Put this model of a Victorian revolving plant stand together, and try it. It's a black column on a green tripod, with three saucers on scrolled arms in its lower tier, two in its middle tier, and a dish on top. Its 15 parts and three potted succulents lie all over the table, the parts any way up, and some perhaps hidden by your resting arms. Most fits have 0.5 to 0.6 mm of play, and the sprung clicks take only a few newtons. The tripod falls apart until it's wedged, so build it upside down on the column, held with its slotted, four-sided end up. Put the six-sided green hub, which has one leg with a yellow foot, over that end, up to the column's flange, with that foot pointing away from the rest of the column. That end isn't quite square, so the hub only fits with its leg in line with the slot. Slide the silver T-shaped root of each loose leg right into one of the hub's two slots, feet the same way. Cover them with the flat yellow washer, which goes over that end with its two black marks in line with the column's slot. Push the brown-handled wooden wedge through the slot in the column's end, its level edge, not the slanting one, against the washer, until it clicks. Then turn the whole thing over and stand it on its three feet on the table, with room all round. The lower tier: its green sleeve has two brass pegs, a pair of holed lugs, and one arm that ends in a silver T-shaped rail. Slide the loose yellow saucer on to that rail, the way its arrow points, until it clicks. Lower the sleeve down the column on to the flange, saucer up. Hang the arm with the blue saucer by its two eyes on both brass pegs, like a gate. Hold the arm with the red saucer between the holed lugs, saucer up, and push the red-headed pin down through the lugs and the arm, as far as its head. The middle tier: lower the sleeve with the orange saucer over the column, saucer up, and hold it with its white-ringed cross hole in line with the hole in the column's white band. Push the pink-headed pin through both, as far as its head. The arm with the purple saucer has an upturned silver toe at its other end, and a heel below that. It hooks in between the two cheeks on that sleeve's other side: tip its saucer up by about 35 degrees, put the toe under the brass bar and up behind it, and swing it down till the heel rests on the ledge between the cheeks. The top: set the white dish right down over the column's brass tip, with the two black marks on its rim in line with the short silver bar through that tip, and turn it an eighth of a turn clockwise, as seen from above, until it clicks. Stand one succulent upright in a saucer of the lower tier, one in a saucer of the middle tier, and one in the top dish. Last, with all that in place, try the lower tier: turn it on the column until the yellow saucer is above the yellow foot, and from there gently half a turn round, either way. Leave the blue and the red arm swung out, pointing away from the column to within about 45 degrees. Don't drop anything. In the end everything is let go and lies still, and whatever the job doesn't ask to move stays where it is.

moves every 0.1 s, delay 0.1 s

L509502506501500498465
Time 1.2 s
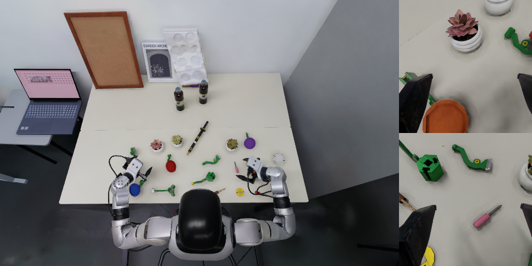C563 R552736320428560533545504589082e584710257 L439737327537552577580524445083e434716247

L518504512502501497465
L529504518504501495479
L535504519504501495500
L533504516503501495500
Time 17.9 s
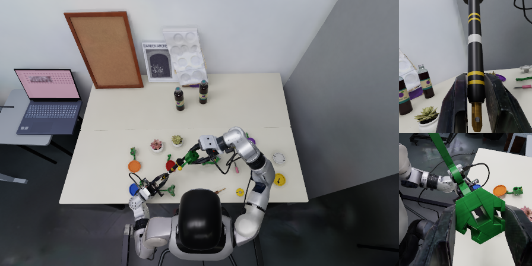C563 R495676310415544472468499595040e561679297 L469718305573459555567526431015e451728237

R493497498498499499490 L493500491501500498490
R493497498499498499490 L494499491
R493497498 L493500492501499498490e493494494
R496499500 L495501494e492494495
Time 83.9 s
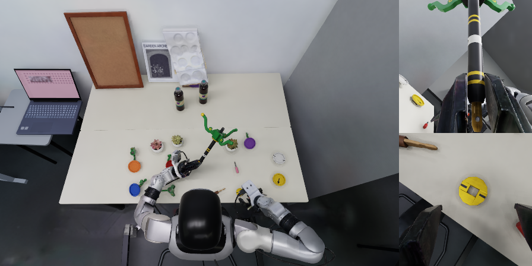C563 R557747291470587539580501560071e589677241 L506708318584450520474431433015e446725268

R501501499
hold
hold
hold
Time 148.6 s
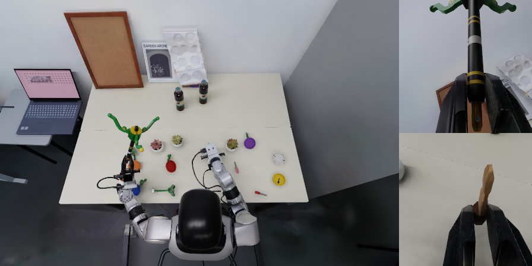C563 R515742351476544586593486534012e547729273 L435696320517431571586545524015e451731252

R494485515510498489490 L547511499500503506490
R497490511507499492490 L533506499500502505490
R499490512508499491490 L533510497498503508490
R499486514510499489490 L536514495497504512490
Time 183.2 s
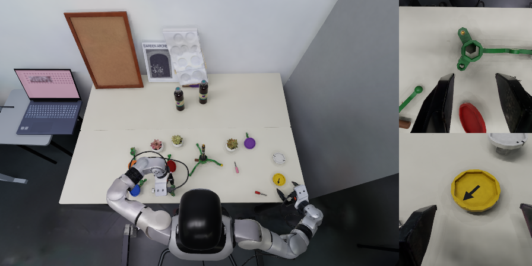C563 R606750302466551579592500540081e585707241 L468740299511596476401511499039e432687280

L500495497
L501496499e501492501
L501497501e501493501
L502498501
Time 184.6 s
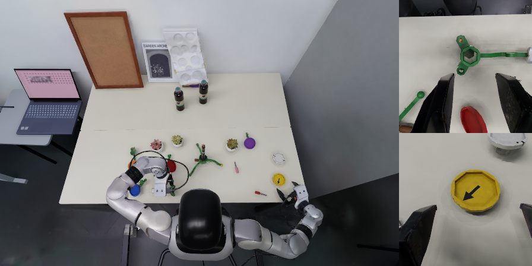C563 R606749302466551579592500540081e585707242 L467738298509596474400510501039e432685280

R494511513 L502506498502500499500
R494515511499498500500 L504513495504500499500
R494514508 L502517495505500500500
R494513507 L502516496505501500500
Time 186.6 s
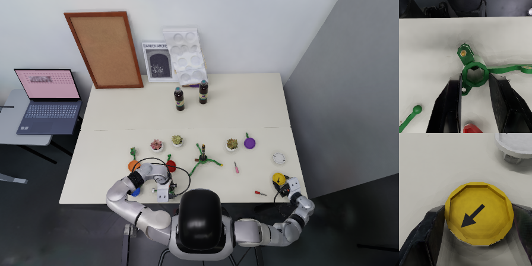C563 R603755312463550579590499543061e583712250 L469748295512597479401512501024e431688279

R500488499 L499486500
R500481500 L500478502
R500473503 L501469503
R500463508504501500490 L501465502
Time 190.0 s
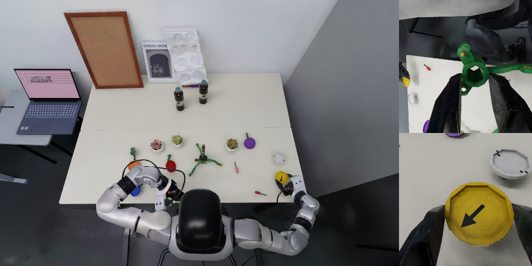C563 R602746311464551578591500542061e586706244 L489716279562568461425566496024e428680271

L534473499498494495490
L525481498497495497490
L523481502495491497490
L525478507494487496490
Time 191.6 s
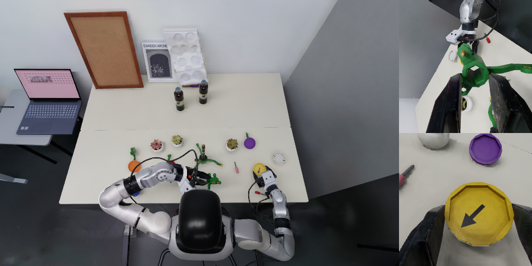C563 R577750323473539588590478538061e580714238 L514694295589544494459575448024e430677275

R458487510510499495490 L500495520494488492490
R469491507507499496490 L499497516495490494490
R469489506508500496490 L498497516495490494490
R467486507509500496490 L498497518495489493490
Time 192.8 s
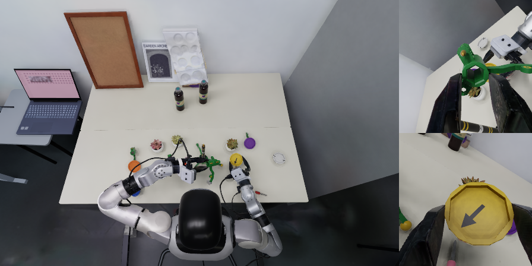C563 R547736331478515596584453526061e573723242 L513689310595524519497570428024e429678274

R458475497514498496490 L491499519495488491490
R470481497511498497490 L494499514497492493490
R470481495512498497490 L492499514497491492490
R466479492514498497490 L490501516496489491490
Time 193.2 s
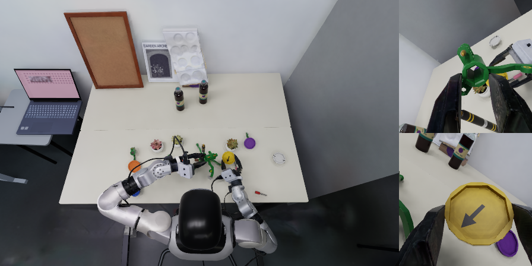C563 R538731331478505597582446521061e570725244 L511689315594518528510566426024e429679273

R462475491515498497490 L489501517495488490490
R461475488517497497490 L486501518496488489490e497508496
R461474486519497496490 L484502519496487488490e497509495
R467479487516497497490 L486499516498488490490
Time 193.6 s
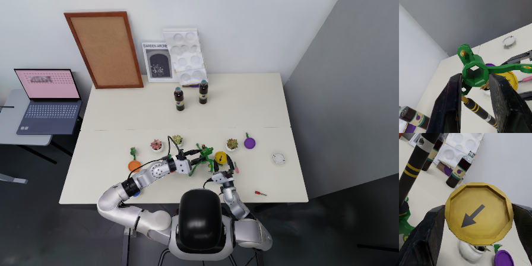C563 R526723329476487596577438511061e566728247 L506692322590509543531557424024e428681271

R465480485517496497490 L485495514499488489490
R462479484519495498490 L480498515498486488490
R467482486516495499490 L483500511498489490490
R465483488515496499490 L483499511498489490490
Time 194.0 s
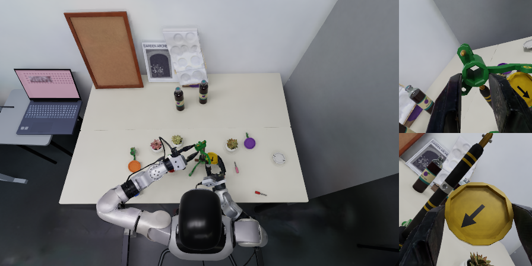C563 R517718326473473592574433502061e562730249 L501691326584501554546551427024e427682270

R461481491516496499490 L482499512498488489490
R463481492515497499490 L483500511498489490490
R462485496512496498490 L484499509498490491490
R459485499510496498490 L483499509498489491490
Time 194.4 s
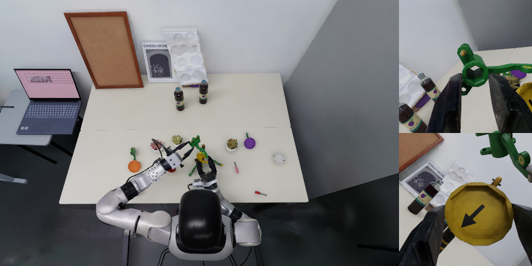C563 R507713326469459586572431493061e557732255 L496690330576494565561542433024e427683268

R454485502511496498490 L482500509497488491490
R466488500508497499490 L488500506498492493490
R480494497504498500490 L483502508497490492490
R490495495 L476504511495486490490
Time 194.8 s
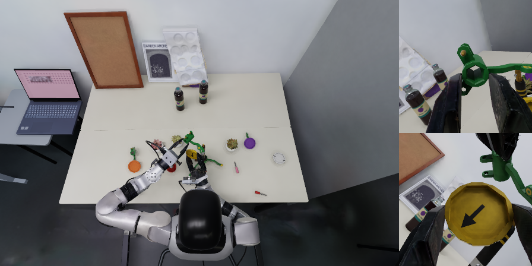C563 R496711328465453581570429488061e550732262 L490690334566489574573534441024e427683268

R492492494502498502490 L472516514493483489490
R492492494503498502490 L473525515493483489490
R492491494503498502490 L482522511496488492490
R492491494502498502490 L485525504497490494490
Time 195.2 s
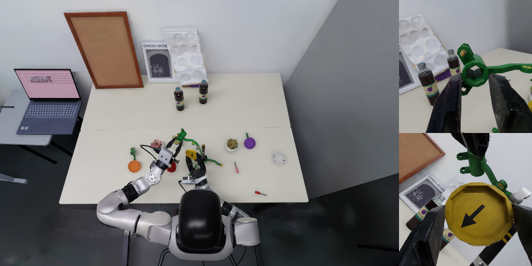C563 R495711328466453581570429488061e549732262 L482696339549490586586519453024e427686268

R494493495502498501490 L487530497497492495490
R497494497 L488535494496492494490
R498496498 L491524495498494496490
R499498499 L495517490499497497490
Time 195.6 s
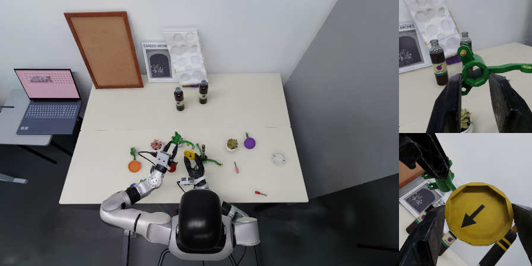C563 R494709327465451580570430488061e548732262 L477707340538492592592510463024e427691268

L496514486499498497490e499509491
L498514484498498497490e498509490
L500508486500499497490
L503500489502501497490
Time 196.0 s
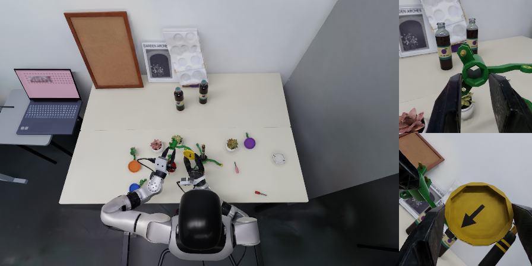C563 R494709327465451580570430488061e548732262 L474714336532496595595505468024e427695266

L503502490501501497490
L502503491
L502505491500500498490
L502506491
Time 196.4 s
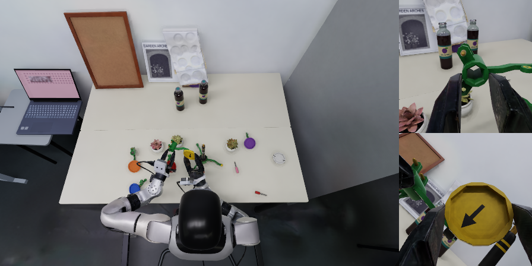C563 R494709327465451580570430488061e548732262 L473715334531495595595502469024e426696265

L502507491499500499490
L503505492
L503503494
L504501495
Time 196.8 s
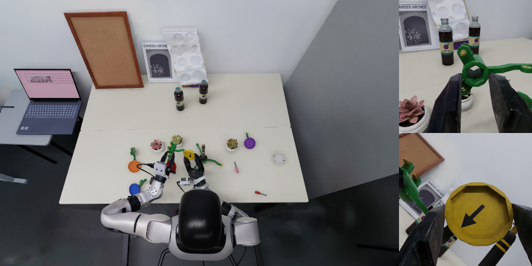C563 R494709327465451580570430488061e548732262 L472717332529495595596501471024e426696264

L504500495
L504501495
L505501495
L504500497
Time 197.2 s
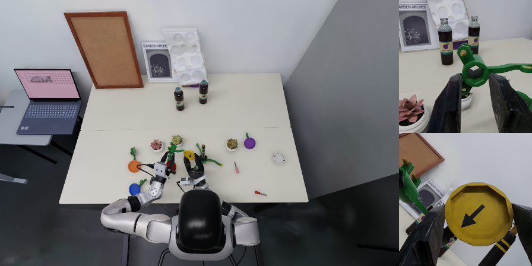C563 R494709327465451580570430488061e548732262 L473717332530495595595501470024e426696264

L502500498
hold
hold
hold
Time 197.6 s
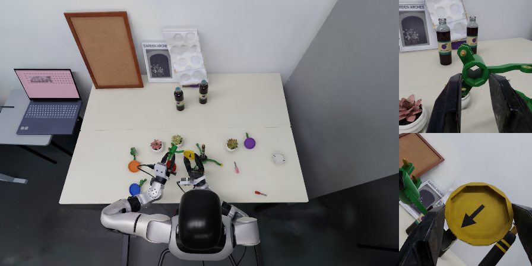C563 R494709327465451580570430488061e548732262 L473717331531495595595501469024e426696264

hold
R499502500499499500490
R498503500
R497505501498499501490
R497506501498499501490
R498506500
R499506500
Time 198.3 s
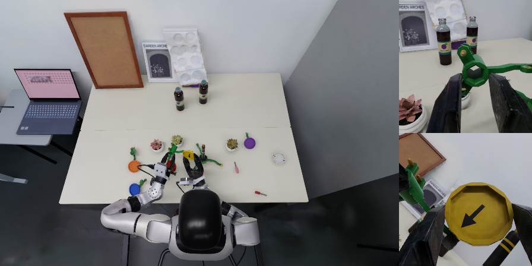C563 R493710327464451580570430489061e548733262 L473717331531495595595501469024e426696264

R500505500
R500504500
R500503499
R500504499
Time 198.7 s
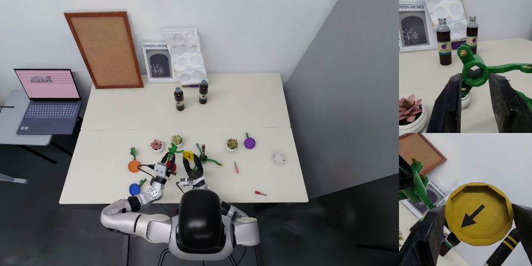C563 R492711327464451580571430489061e548733262 L473717331531495595595501469024e426696264

R500504499
R500504500
R500504500
R500505500
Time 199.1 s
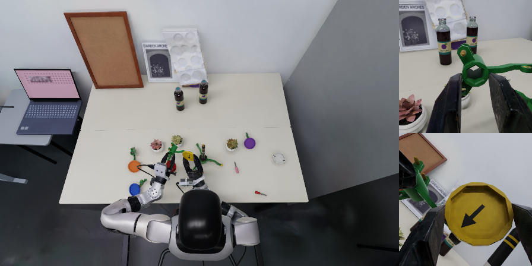C563 R492712327464451579570430489061e548733262 L473717331531495595595501469024e426696264

R500505499
R500506499
R500506499
R500507499
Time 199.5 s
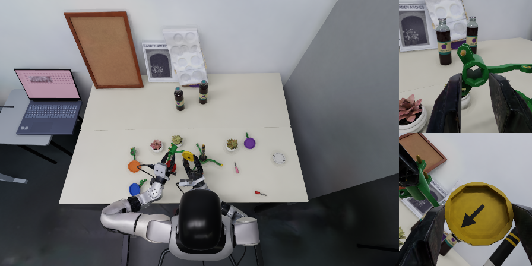C563 R492713327464451579571430488061e547733262 L473717331531495595595501469024e426696264

R500509498
R500511498
R499511498
R499509498
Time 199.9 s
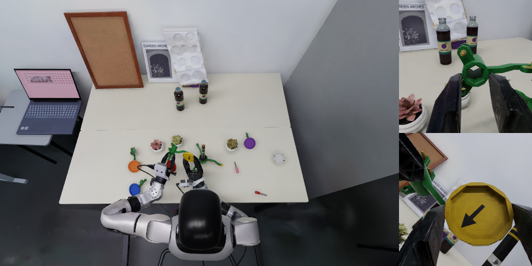C563 R492715326464451579571430488061e547733262 L473717331531495595595501469024e426696264

R499507498
R499508498
R500508499
R500509499
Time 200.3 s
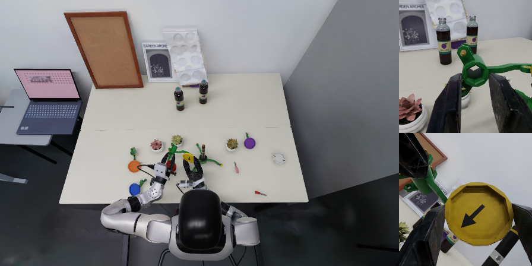C563 R492716326465450579571430488061e547733262 L473718331531496595595501469024e426696264

R500508498
R500507498
R499506499
R500505499
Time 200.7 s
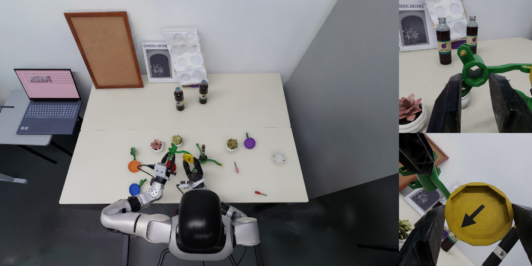C563 R492718326464451579571430488061e547733262 L473717331531495595595501469024e426696264

R500504499
R500503499
R500503499
R500503499
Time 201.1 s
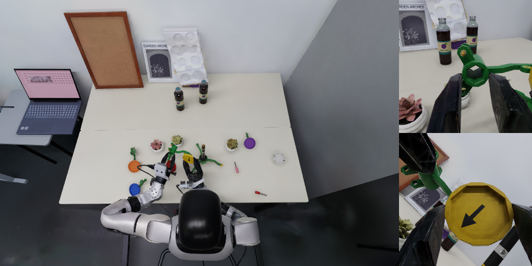C563 R492718326464451580571430489061e547733262 L473717331531495595595501469024e426696264

hold
hold
hold
L500499500500500499526
L499500500500500499526
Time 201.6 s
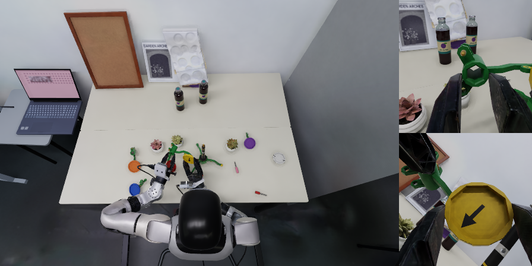C563 R492718325464451580571431489061e547733262 L473718331531495595595501469026e426696264

L499501500500499500521
R501497501 L499502500
R501497501 L496497490
R501498501 L494490479
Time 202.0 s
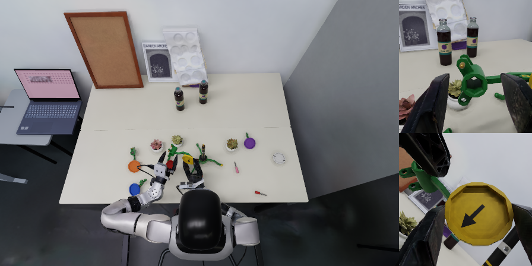C563 R492719325464452580571430490061e547733261 L473717331530495595595501470049e426696263

R500498501 L490495480502504499500
R500498501 L490503486504507496500
R502489506498498500490 L491521501501511500500
R503479510496497501490 L495533510497513505500
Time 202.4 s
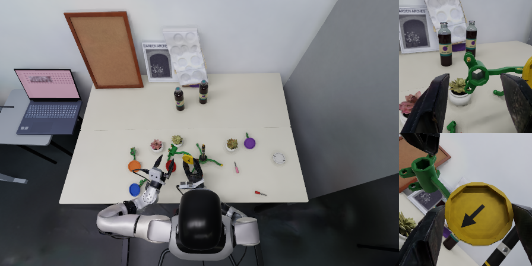C563 R492719326463453580570430491061e548733262 L470717326537491592593501463049e425693261

R503478509497497501490 L495531513495510506500
R504473510496496501490 L495524511494509506500
R506469513495495500490 L497519510493510507500
R508461515494494502490 L498518511492510507500
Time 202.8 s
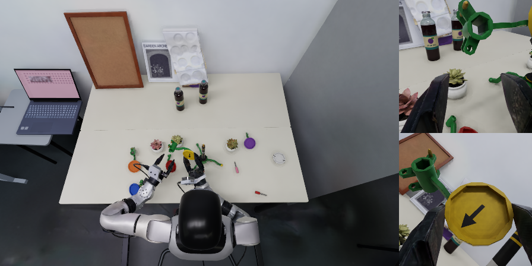C563 R493711329460456580571430497061e550732263 L470724329549497587587505451049e426696263

R510461516493494502490 L498517510492510507500
R511463517492493501490 L498515508492510507500
R513462518492493500490 L497513507492510507500
R510473513495495500490 L496511505494506505500
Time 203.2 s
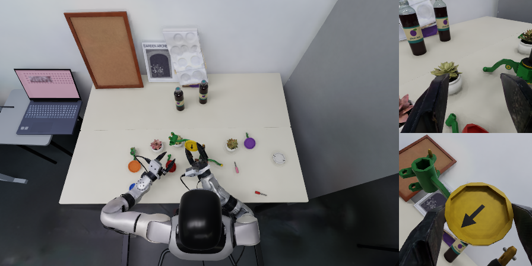C563 R496696335453463580572431511061e552730269 L471728332563509577577508436049e426695265

R514476515492495500490 L493506503493507506500
R517477519489494499490 L492501500491509507500
R519475520489494499490 L492499500491509507500
R520483519488494499490 L486488497492505507500
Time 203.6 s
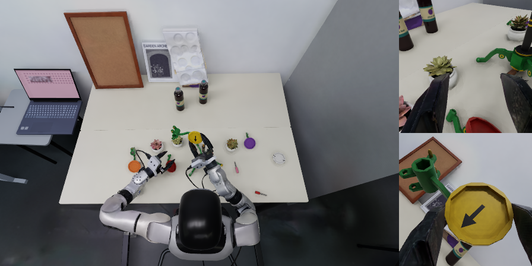C563 R500689340447470580570432522061e554727275 L471729333570518569569508428049e426691266

R520489517487494499490 L483475495493503507500
R522490518486494499490 L479464493493502507500
R515493511491496500490 L491476495495502502500
R517497512488495499490 L494489499
